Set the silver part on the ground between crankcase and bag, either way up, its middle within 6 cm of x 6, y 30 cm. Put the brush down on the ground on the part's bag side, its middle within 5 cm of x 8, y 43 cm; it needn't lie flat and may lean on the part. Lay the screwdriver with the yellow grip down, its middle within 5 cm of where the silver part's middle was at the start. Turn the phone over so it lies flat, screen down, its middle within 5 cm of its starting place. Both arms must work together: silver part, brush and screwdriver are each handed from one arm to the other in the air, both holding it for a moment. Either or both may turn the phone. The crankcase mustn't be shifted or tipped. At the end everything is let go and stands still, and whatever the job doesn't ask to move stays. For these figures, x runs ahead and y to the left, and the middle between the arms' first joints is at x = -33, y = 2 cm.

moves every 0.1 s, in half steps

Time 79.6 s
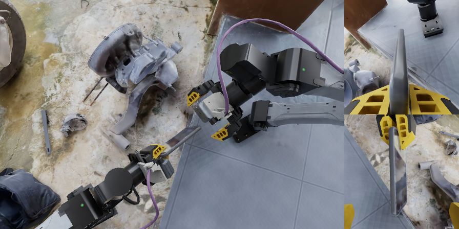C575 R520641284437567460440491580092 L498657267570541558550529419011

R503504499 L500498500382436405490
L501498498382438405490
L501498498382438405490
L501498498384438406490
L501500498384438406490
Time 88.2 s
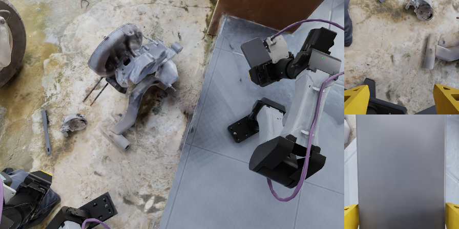C575 R579672338479587545592501540078 L407666240487592538549472583060

R561494493490526494490 L485550429469492493500
R565494494492528495490 L482552423471486489500
R563494494490526496490 L486548428472484487500
R569494491492526495490 L486548428475486487500
R574492494494528494490 L485548429477486488500
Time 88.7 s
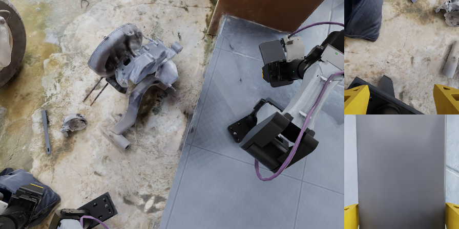C575 R592672337490590543598501520078 L400671228482595525536482592060

R574490494497526493490 L484546431481484488500
R580490496498526492490 L482548430483484489500
R585490496498526492490 L482548427486484492500
R585492496498526492490 L485548429486484492500
R589494494499526490490 L485548429487486494500
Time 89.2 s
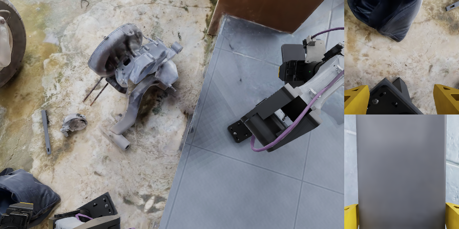C575 R607674335501591540600501497078 L393677214478596514518489598060

R591498491501528491490 L486548428489486495500
R597496488501530491490 L488552422490482496500
R573494493501520491490 L496540446494490494500
R571498495503518492490 L499542450494494494500
R576504491501520494490 L499546445495492497500
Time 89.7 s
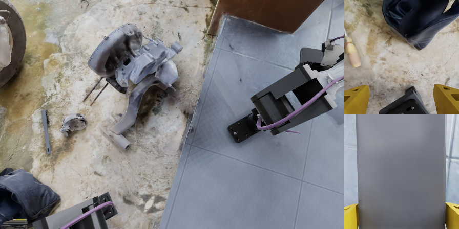C575 R621676332510592539598498480078 L387683201473596506505495600060

R592510485502528497490 L501556430495486497500
R576504491503522495490 L504548448498490496500
R571510492505520496490 L500548451498494499500
R571520492506522499490 L501552449499492502500
R577532489505526503490 L503560438501488503500
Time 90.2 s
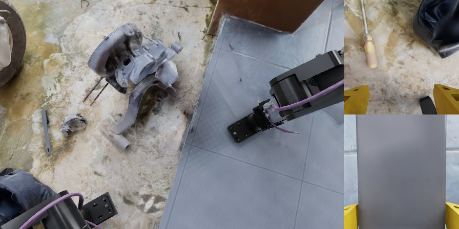C575 R634681328514592537594499466078 L386691187471596499493499600060

R563524494506522501490 L502550459502494504500
R545506500506514499490 L499550464502496508500
R530494505505508496490 L499552468503498511500
R521492504506506499490 L503558469506496509500
R517496503504506500490 L501552475506498509500
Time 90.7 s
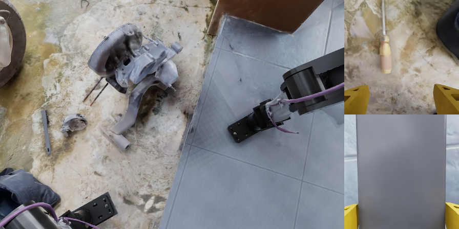C575 R639685327517592536591499459078 L386700176467594493485502599060

R515496502503504502490 L498540485506500509500
R512496503 L500536493506500509500
R511496505 L503536502509502508500
R510494504 L505536510510502506500
R510492504 L508534514511502505500
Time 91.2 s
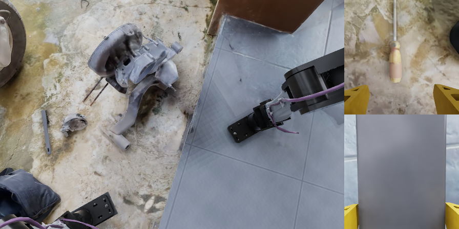C575 R640685327517592536591499459078 L385704170461592490483504598060

R510494504 L507532516511502505500
R508494503 L508532517512502503500
R502496504 L508534517512502503500
L508530521513502501500
R496500502 L510526525514502500500
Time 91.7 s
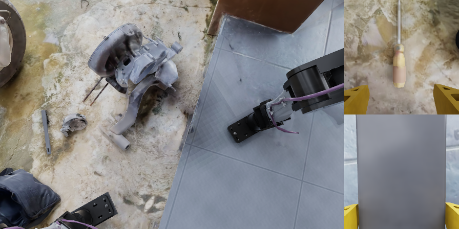C575 R642684328518591537591500458078 L385706167459590489482504598060

R494500501 L511522528514502500500
R496502500 L511520531515502498500
L512522533515502498500
L512522533517502496500
L511520531514502497500
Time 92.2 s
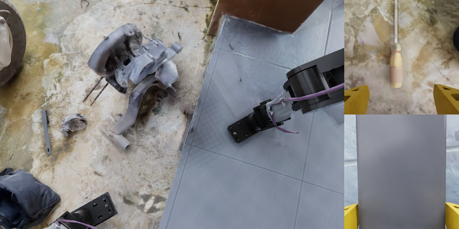C575 R641684328517591538591500458078 L385708169458591491483501598060

L509510520508502498500
L506506513506502499500
L505502508
L503502507
L503502507
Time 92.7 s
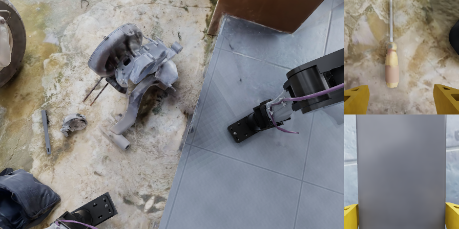C575 R641684328517591538591500458078 L386709170458590493484500599060

L504502505
L502502504
hold
hold
hold
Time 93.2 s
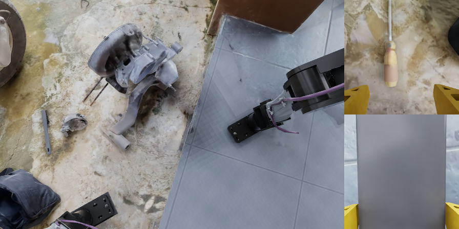C575 R641684328517591538591500458078 L386709171458591494484499599060

hold
R497510501 L492518486505498484500
R498520499 L485538472509498470500
R498530499 L475556454509496459500
R500540500 L468558438501496453500
R500536500 L479542447494494464500
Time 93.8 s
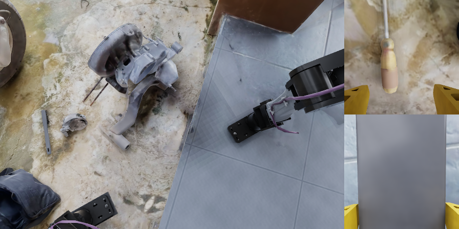C575 R640687327515592537591502458078 L382719167476597505485492599060

R503536502 L487548457493494462500
R506536501501500494490 L492558464492494460500
R508538503501500494490 L489566465493496458500
R506540501 L495564471492496467500
R506536501501500494490 L501554475489496476500
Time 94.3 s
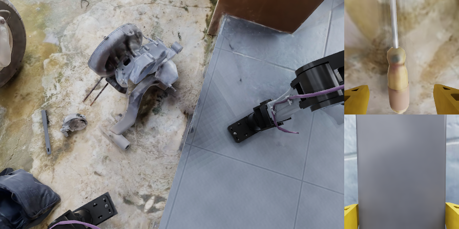C575 R640693327514592537591503458078 L379732164495600507485493599060

R508530503503500492490 L505542477489496484500
R508530503503500492490 L499538476487496490500
R506530501501500494490 L489530469485498498500
R505528503 L483528466484498499500
R503524502 L482520468484498499500
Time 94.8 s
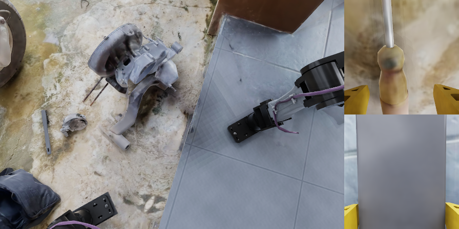C575 R641697327515592537591503458078 L382739166501600509483492598060

R503522502 L486516473484498499500
R502522501 L490512475484498499500
R502524501 L494514480486498500500
R500524500 L501516487487498499500
R500520500 L505514492489498498500
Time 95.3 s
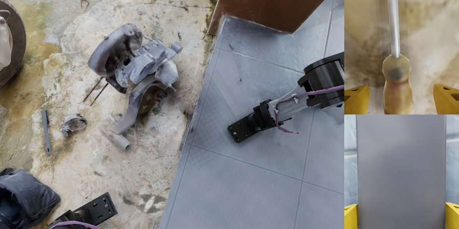C575 R641700328515592537591502458078 L381741165499600506483494598060

R500516500 L507512493490498496500
R502514501 L505510492490498496500
R500514500 L504508490490498496500
R497514501 L505508492492498495500
R497512501 L504508490492498495500
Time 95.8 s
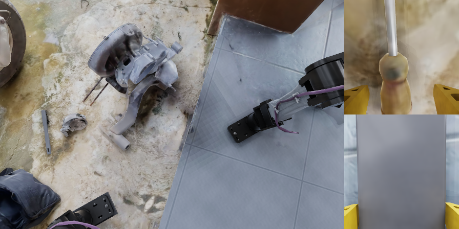C575 R641701328516592537591502458078 L381741165498600505483495598060

R497510501 L504508490492498495500
R503504502 L504506490492498495500
L501502494493500496500
L500500496
hold
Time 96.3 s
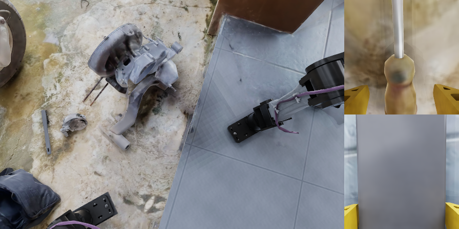C575 R641701328517591538591500458078 L382742164501600501483499599060

hold
hold
hold
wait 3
R497500498500502500516 L502500501502500501460
R497500498500502500516 L502500501502500501460
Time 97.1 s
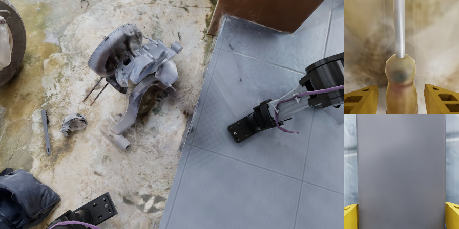C575 R641702328517591538591500458085 L382742164501600501483499599035

R498500499500500500514 L500500500502500501460
L500500500502500501473
L500500500500500500473
L500500500500500500473
R493454500 L500452504
R487406501497498501500 L499404509502500501490
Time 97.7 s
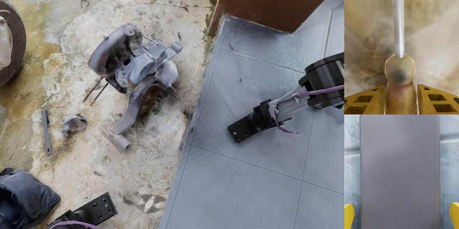C575 R641700328518591538591500458092 L382741164501600501483499599028

R464374506496494500480 L497370536506504501490
R441362511494488499480 L487354558510508504490
R406380507489482503489 L491370593518512502490
R382400500484480507500 L503386624526514500490
R390426490483484508500 L511406625527512498490
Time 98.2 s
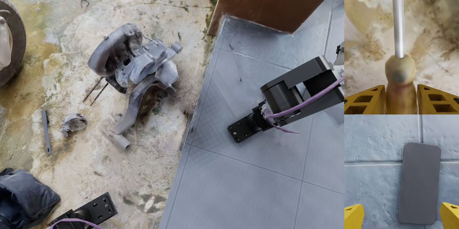C575 R630675333520589541595493469072 L378717174497600501492498600028

R408444485484488507500 L513416612525510501490
R425456481485492505500 L510424598524510503490
R445466482486494503500 L510442579521506501490
R451466484489494503500 L510442579520508503490
R454468483490494501500 L509438584520508506490
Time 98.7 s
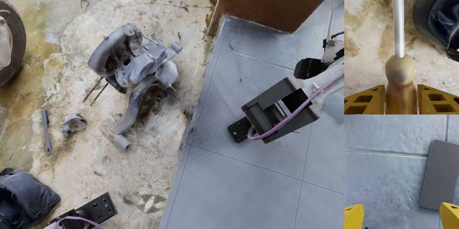C575 R617669332514591539597494478072 L378705188495599509500491600028

R448468484491492499500 L508428590520512510490
R460470485492494497500 L508440574516508508490
R460474485491492499500 L513444574519508507490
R457478485491492499500 L518444580520510506490
R449478487491488499500 L517434591521514508490
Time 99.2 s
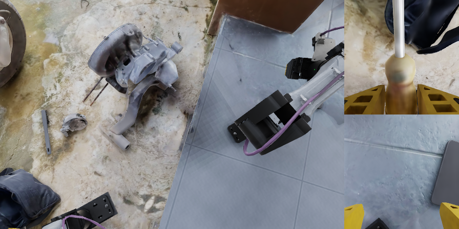C575 R608667332510591539599495487072 L377695199490598515510486599028

R460478485492492497500 L515444573519510507490
R462482481493494500500 L519444571519508507490
R458484481492492502500 L522440575520510510490
R451486481492488502500 L521428586520514513490
R460486482493490500500 L518438570519512512490
